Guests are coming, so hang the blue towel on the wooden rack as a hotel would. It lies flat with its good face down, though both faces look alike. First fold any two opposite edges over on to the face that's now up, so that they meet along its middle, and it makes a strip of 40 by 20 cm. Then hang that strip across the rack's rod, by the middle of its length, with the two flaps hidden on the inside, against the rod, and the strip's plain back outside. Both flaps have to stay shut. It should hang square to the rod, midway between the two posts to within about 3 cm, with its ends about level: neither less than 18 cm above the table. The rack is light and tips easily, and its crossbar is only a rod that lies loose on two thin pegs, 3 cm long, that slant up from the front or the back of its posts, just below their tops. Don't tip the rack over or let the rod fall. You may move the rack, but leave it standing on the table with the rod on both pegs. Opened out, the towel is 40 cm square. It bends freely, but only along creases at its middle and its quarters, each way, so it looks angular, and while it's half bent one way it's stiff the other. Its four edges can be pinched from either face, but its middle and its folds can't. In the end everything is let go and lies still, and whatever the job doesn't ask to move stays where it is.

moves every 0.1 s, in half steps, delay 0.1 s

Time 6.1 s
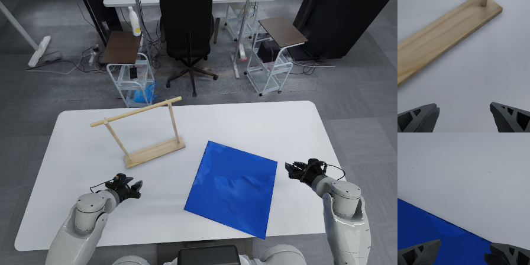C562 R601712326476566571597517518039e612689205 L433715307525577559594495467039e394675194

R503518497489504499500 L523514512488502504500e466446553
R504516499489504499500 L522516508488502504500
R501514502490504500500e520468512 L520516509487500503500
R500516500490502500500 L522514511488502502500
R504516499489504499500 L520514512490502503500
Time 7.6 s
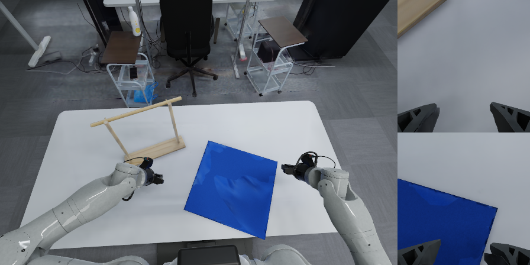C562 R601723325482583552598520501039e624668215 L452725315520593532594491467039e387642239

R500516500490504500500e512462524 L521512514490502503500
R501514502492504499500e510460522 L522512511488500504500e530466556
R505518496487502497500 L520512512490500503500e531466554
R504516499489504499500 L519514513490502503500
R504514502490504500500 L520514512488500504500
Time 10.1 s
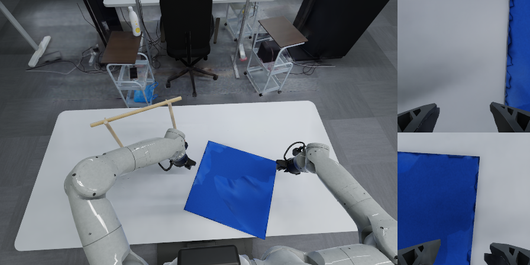C562 R601740326488598513595516474039e625650245 L482740329512599496594487469039e428631285

R503516500489504499500 L519512513
R503516500492502499500 L520514515
R504514499494502499500 L523516512
R502514499 L526514513
R500516500494502499500e490482523 L526512513e537502511
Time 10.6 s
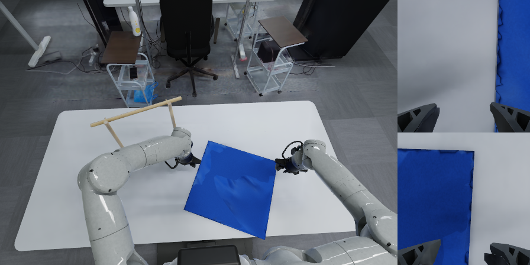C562 R602743326488599507594514470039e624648251 L487743333511599496594488469039e436633288

R502516499494502499500e489480527 L526512513e540502511
R507510505496502498500 L518512516
R505510503 L520514515
R501512502 L522514511
R502512499 L522512511
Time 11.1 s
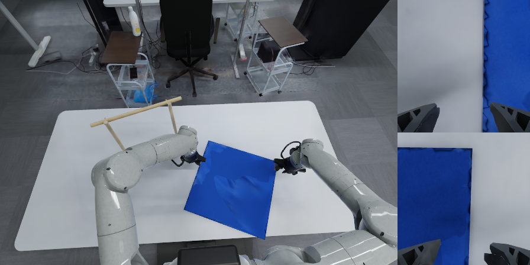C562 R602746326488599504594513468039e622646256 L493746336511599496594488469039e443635291

R503512500 L519510511e531506506
R503510500 L518510509e532504505
R502510499 L510508512
R503508500e493488511 L510508510
R503508500e494488512 L512508506
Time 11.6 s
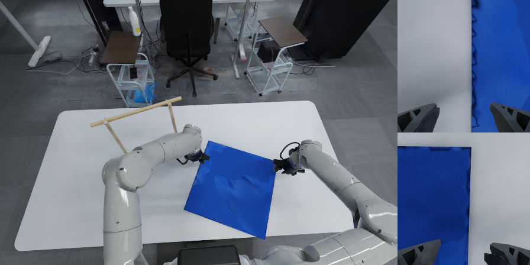C562 R602749326488599504594513468039e621646257 L497749339511599497594488469039e449637292

R504504502 L511508504
R503504503 L509506505
R501504502 L509506505
R503506500 L509506505e521500501
R501506502 L510504502e521498501
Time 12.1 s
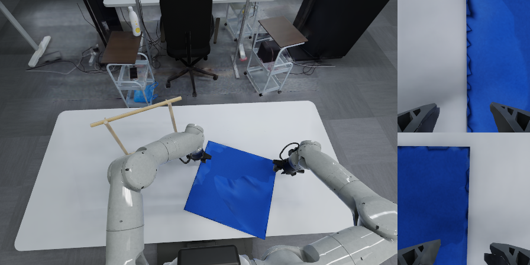C562 R602750326488599504594513468039e621645259 L500750340512599496594488469039e452639292

R503506500 L502504506
R502504499 L503502507
R502504499e495488509 L505504503
R500504500e493488511 L507504502
R503500503 L507504502
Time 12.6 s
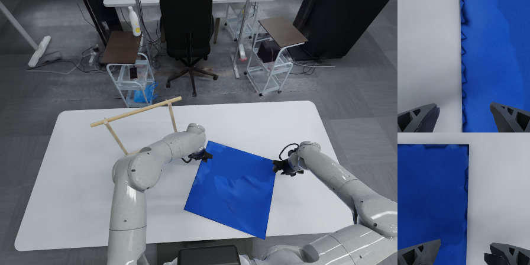C562 R602752326488599504594513468039e620644260 L501751342511599496594488469039e455640293

R501502504 L505504503
L505506503
R502504499 L507506502
R503504500 L507504502e517502499
R503504500 L507504502e517500499
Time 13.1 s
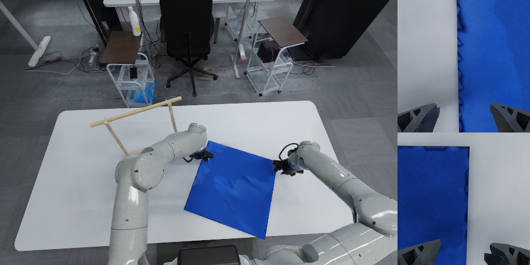C562 R602752326488599504594513468039e619643261 L502752342512599496594488469039e457641293

L501502504
Re495490507
Re495490507
hold
hold
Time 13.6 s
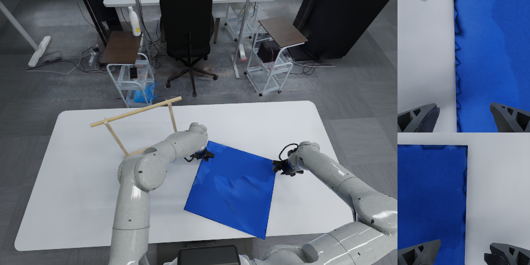C562 R602752326488599504594512468039e619642261 L503752343511599496594488469039e458641293

hold
hold
hold
hold
hold
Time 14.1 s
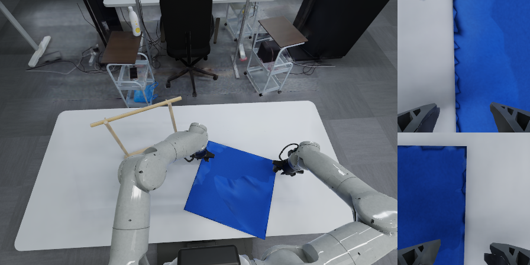C562 R602752326488599504594512468039e619642262 L503752343512599496594488469039e459641293

R498504501 L500504500
R497506503 L498506501
R497508500 L498506501
R497508500 L497506503
R498508501 L498508501
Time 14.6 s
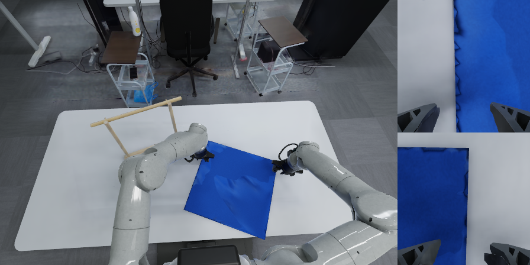C562 R602753327488599504594512468039e618642263 L503753343512599496594488469039e459642293

R498508501 L498508501
R498508501 L497506503
R498506501 L497504503
R500506500e493492511 L498504501
R499506498e493490511 L498506501
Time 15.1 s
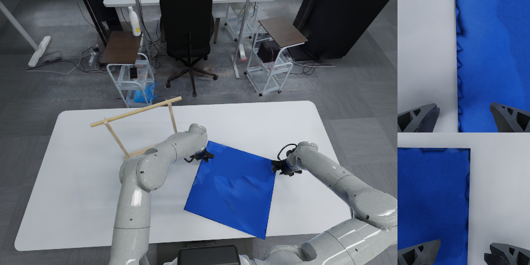C562 R601755327488599504594513468039e618642264 L503755343512599496594488469039e459643293

R503504497 L498506501
R500506500 L498506501
R500508500 L498506501
R500508497 L500506500
R502506499 L501506502e512500498
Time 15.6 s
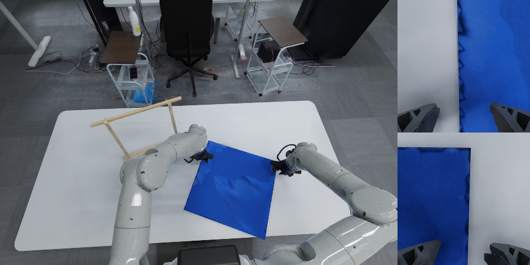C562 R601756327488599504594513468039e617642266 L502756343512599496594488469039e459644293

R500506500 L500508503e513500500
R500506500 L495506504
R499506498 L497504503
R499508498e492494512 L500506500
R500506500e490492513 L500506500
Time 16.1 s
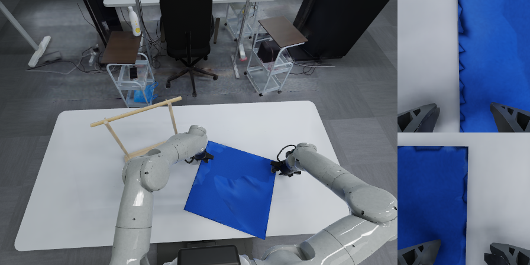C562 R601758327488599504594513468039e616642266 L503758343512599496594488469039e461645293

R504506499 L500506503
R500500500 L500500500
R500500500 L500500500
hold
hold
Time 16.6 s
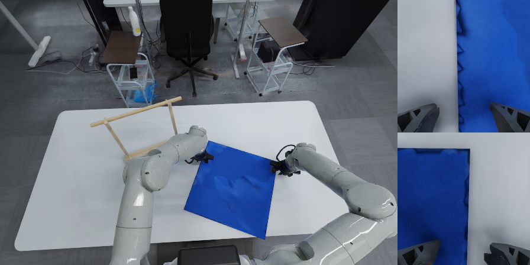C562 R602758328488599504594512468038e615641268 L503758343512599496594488469039e461645293

hold
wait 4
R500500500500500500462 L500500500500500500461
R500500500500500500462 L500500500500500500461
R500500500500500500478 L500500500500500500477
R504502499502500499492 L496500501500500500492
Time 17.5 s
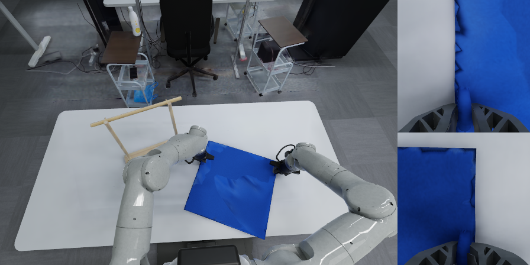C562 R601758328487599504594513468009e615641268 L503758343512599496594487469009e461645293

R504502499502500499492 L496500501500500500492
R504500499500500500492 L496500501500500500492
R504500499
R506500501
R504500499
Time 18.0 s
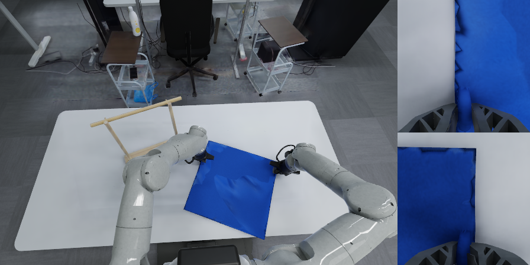C562 R601758328487599504594513468009e615641268 L503758343512599496594487469009e461645293

R504500499
R504500499
R504500499
R504502499
R504502499
R504488499 L498486501
R504474499 L498472501
R500460503 L500458503
R495452504 L503452500
R487446506 L512446498
R478444510 L521442494499500498492
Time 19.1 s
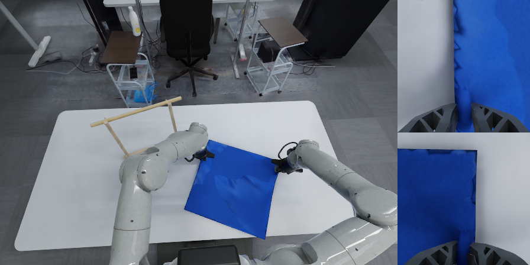C562 R601750327488599504594512468009e617638264 L503750343512599496594488469009e460639292

R464446513503500507492 L532444489498500494492
R459448513505500509492 L541448487498500491492
R459458510503500510492e496476495 L543458483498502491492e489484496
R456464510503498510492e494478499 L542466482498502491492e485490497
R474478506 L530480483498500491492
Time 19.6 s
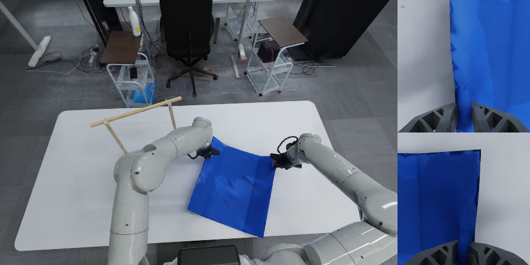C562 R593738330483598506593518468009e617633261 L510738340515599495594484469009e459632291

R487492503 L515492493
R493498501 L506496498
R493498501 L506498498
R493498501 L506498498
R493498501 L507498497
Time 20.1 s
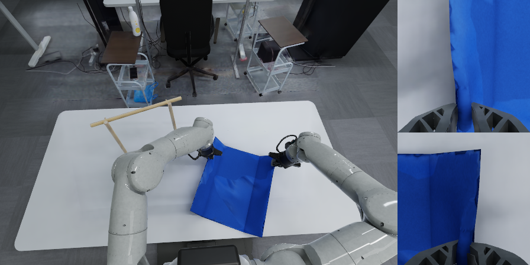C562 R592737330482598506593519468009e617632261 L512737339517598494593482469009e458631291

R494498499 L506498498
R496498501 L504498499
hold
hold
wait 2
R488494502501500502492 L511494494499500498492
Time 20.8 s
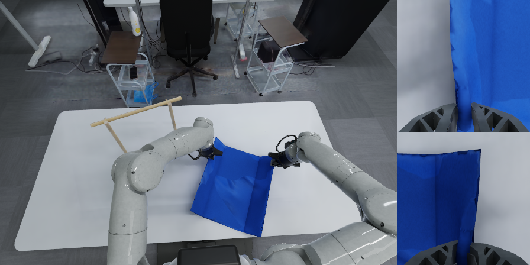C562 R591736330482598506593519469009e617632261 L513736339518598494593481469009e458631291

R478488502501500504492 L518488488498500494492
R474486503502500506492 L521488485
R476488502502500506492 L521488485499500496492
R473490501502500506492 L521492485498502494492e487508503
R473492501502500506492 L523494484498500494492e485512504
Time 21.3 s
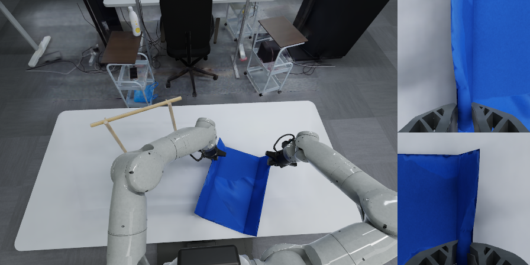C562 R585734331477597507592524469009e617631261 L518733336522597493592477470009e458630290

R473492501502500506492 L523496481496500495492
R473492501 L525496480497500493492
R471496503502500506492 L525498483497500493492
R471498503502498506492 L523502481498500494492
R472502500502500506492 L523502481498500494492
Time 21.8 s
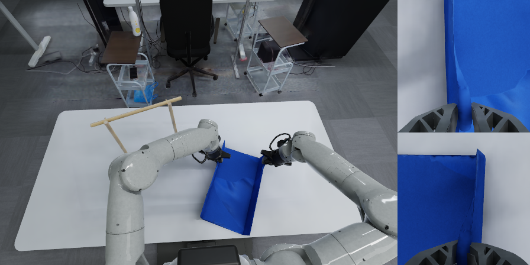C562 R578732332472596509590529469009e616631261 L524732332528596491591471470009e455632291

R470502498502500506492 L523502481496500495492
R470506498502500506492 L523506484496500495492
R472508500501500504492 L526508481498500494492
R472510500499500506492 L523510484498500494492
R472510500499498506492 L523510481498502494492
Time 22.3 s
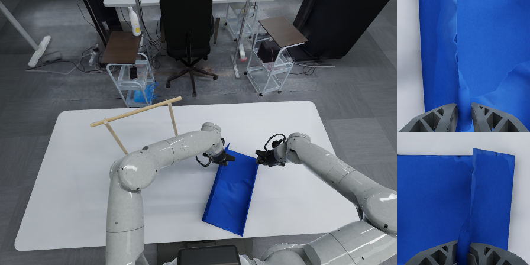C562 R570733332467594512589535470009e616632262 L530733329533594490589466471009e454635292

R474514500501498504492 L523514484
R476514502501500504492 L525516483497502497492
R476516499501500504492 L525518483498500494492
R474516500 L521516488
R477520500500500503492 L520520486497500497492
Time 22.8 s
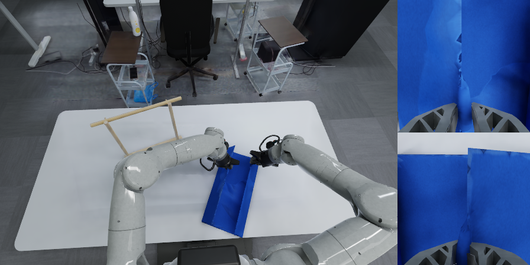C562 R564736333463592513587539470009e614633265 L536736325537592489588462471009e455638292

R478522502501500504492e499520511 L521522488
R484524503e500522510 L519524492497500497492
R484524503500500503492 L517522492
R490516500 L509514495
R493516501 L507516497502500499492
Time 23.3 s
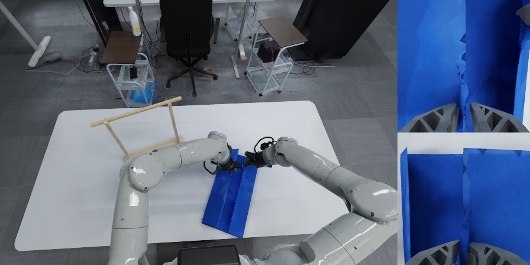C562 R558740334460591513586542471009e613636269 L541740322539591487587459472009e458642293

R493518503 L507520499
R491520502 L509522495
R493520501e499518506 L507520497499500498492
R494518502501500502492e503520503 L506520498
R496518501 L504520499
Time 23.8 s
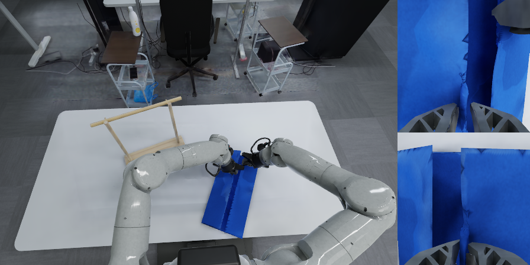C562 R556744335460591514586542471009e612638271 L543744322541590487586457472009e459645293

R500510500 L503512500
R498508501 L500510500
R498510501 L501512502
R497514500 L502516499
R499514498 L502514499
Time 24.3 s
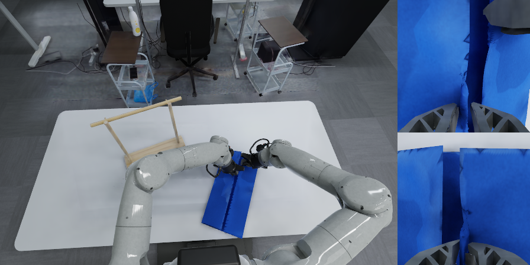C562 R555747335460590514586543471009e611639272 L544747321541590487586457472009e460647293

R500512500 L500514500
R500510500 L501512502
R498508501 L500512503
R498508501 L500510500
R499508498 L500510500e512498498
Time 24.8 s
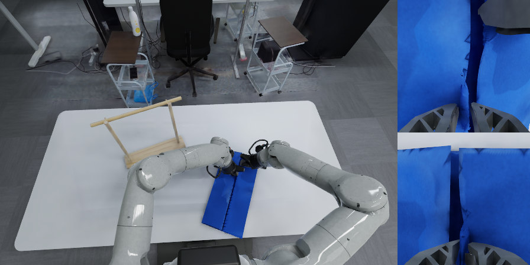C562 R555749335460590514586543471009e610640274 L545749321541590487586457472009e461649293

R499508498 L500510500e513498500
R497508500 L500508503
R497508500 L501508502
R497508500 L503510500
R497508500 L503508500
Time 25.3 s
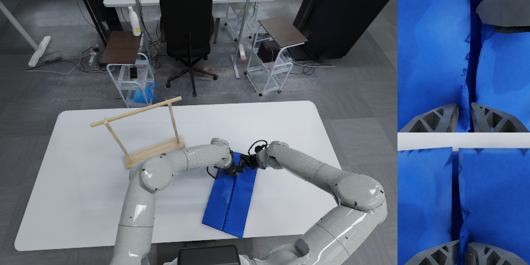C562 R554751335460591514586542471009e610641275 L545751321540591487586458472009e463649293

R497508500 L503508500
R497506500 L503508500
R497504500 L503506500
R497502500
hold
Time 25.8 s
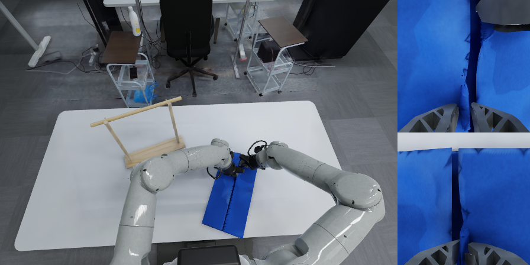C562 R554752336460591514586542471009e609642275 L545752321540591487586458472009e463650293

hold
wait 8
R499500498498500501522 L500500500500500500522
R499500498498500501522 L500500500500500500522
R503502500499500498516 L497500500500500500515
R506502501
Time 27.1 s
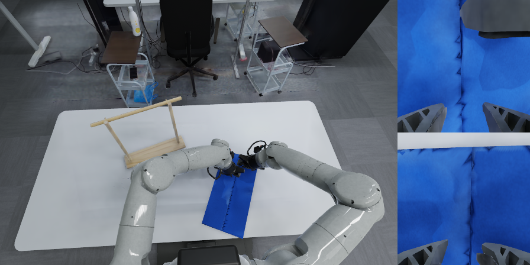C562 R553752335459590513585543471029e609642276 L546753321541590487586457472028e464650293

R506502501
R503500500
hold
R512498498506486495500 L491498505507516502500
R520494496514470489500 L483496511515530503500
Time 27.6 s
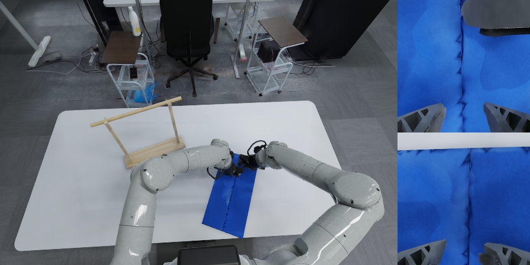C562 R554753335460591513587542473030e609641276 L545753321540591487585458469029e464650293

R522492498516468487500 L482492519520532502500
R520490499513468487500 L482494519520532502500e517466496
R521492501513468487500 L484494521520532502500e526466494
R518492503514468489500 L481496528521532506500
R518494503512470490500e496484501 L487496528518530503500
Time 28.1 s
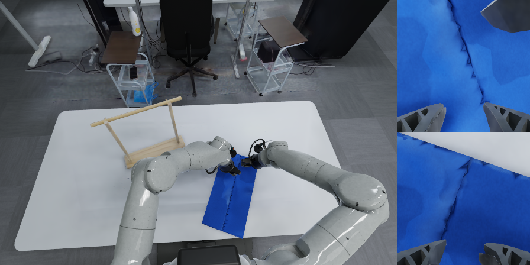C562 R560751335467593514595532506030e610639274 L541751326535593491572467438029e467644292

R518494506511472488500e494484502 L491496530517528502500
R518494509513472487500 L492496532517526502500e523486494
R513496507512474490500 L495496532517526502500e528486493
R513498507511474491500 L492498535517526505500
R513496507510474490500 L492498535515524503500
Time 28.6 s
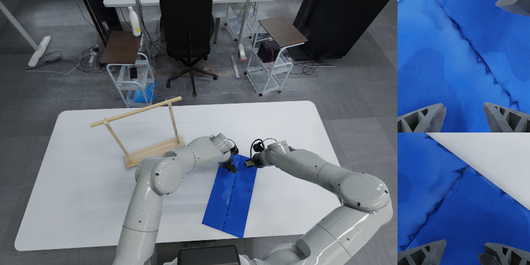C562 R565750337473595517593521532030e609637274 L540750332532595496554478419029e471642291

R515496509510476490500 L498498532517524502500
R513498510511474491500 L497500531517524502500
R513500510511474491500 L500500531515524503500
R513500510510476490500 L498500532515524503500
R512500511511476488500 L500502531514524501500
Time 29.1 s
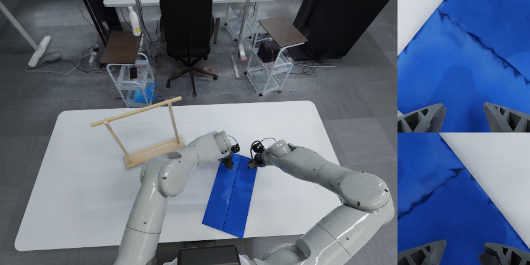C562 R569750339477595520582507557030e609635274 L539750341530595504532493405029e475642290

R512500511512474490500 L498504530514524501500
R509502508511474491500 L500504531517526502500
R510502510510474490500 L500504528515526503500
R504500505505484493500 L498504517508514501500e497514503
R507502505506486495500 L499504518508514501500e494514502
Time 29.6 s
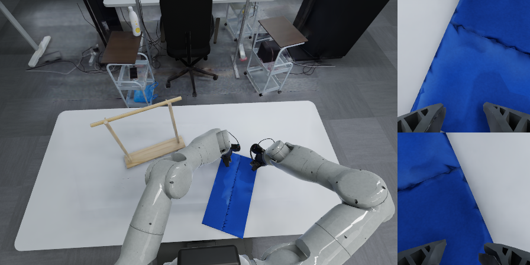C562 R572751342481595525567494574030e607633275 L539750348530595509510507401029e478645290

R509504508509478492500 L504504520511520501500
R507504505507482492500 L505502516510516500500
R504504505507484492500 L501506514508516501500
R505504506509482492500e502504499 L498506517511520501500
R504506505508482494500e502504499 L501506517513518503500
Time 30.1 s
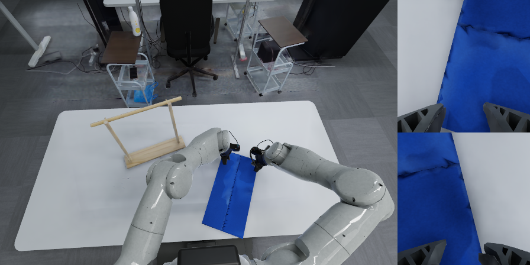C562 R574752344483594529554484583030e606633276 L539751352531594513494516401029e478647290

R501504502505488496500 L500506513507512502500
R503506500503486495500 L502506509508512501500
R503506503505484493500 L499506511510514502500
R503506503505484493500 L499508508508516501500e494512502
R504508502506486495500 L500508510508514501500e493514503
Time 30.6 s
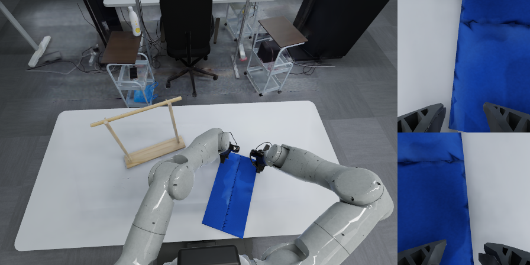C562 R575753345484593532541477588030e606633277 L539753355532593517480524405029e479649290

R504506502505490496500 L503504507504508499500
R502508499502494496500 L505502506504506499500
R500506500 L502504506
R502508499502496499500 L501508504501504502500
R501506502 L501508504501504502500
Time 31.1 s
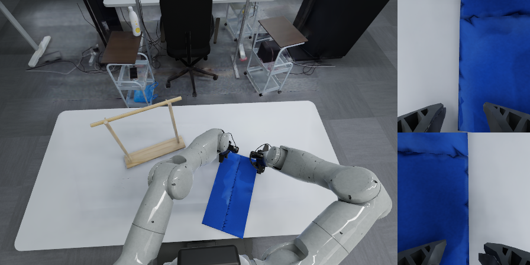C562 R575754346484593534534473590030e605633277 L540754357533593518473528408029e478651290

R503508500502496499500 L501506504503504500500
R501506502 L501506504
R503508500500496497500 L499506506503504500500
R501504502 L500504503
R501506502 L501506502
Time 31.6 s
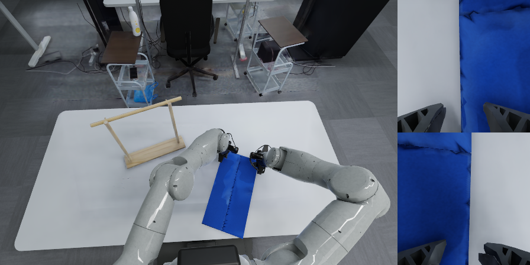C562 R576756346484593534530471591030e605634278 L540755358533592519470529409029e479654290

R501506502 L503506503
R500508500 L500508503
R498506501 L495508504
R498506501 L495506504
R498504501 L498504504
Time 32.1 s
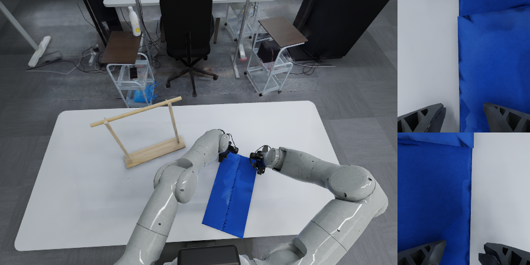C562 R576757346485593534530471591031e604635279 L540757358534592519470529409029e482654289

L497502503
L497502503
hold
hold
hold
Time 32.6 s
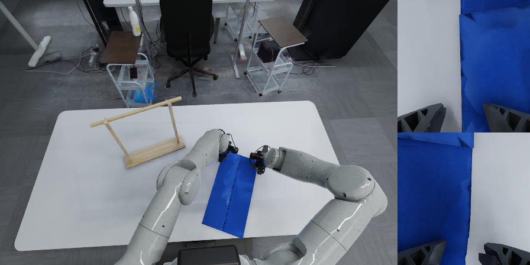C562 R576757346485593534530471591031e604635279 L540757359533592519470530409029e484654288

hold
hold
R498502501501500502470 L499500498500500500471
R498502501501500502470 L499500498500500500471
R500500500500500500484 L501498502500500500485
